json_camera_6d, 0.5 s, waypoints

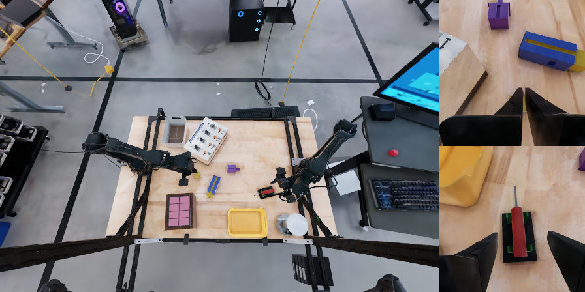R 290 228 958, -62 44 65, -21 -89 40, 51. L -130 141 987, 66 32 69, -2 92 -40, 0. Camera 1054, 0 -40 -91
{"right": {"position": [0.290, 0.228, 0.958], "rotation": [-0.754, -0.116, -0.647, -0.209, -0.891, 0.404], "gripper": 0.051}, "left": {"position": [-0.130, 0.141, 0.987], "rotation": [0.755, -0.246, -0.608, -0.024, 0.916, -0.401], "gripper": 0.000}}

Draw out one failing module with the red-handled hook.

{"right": {"position": [0.300, 0.231, 0.963], "rotation": [-0.743, -0.101, -0.662, -0.235, -0.886, 0.399], "gripper": 0.052}, "left": {"position": [-0.130, 0.141, 0.987], "rotation": [0.754, -0.247, -0.609, -0.024, 0.916, -0.401], "gripper": 0.000}}
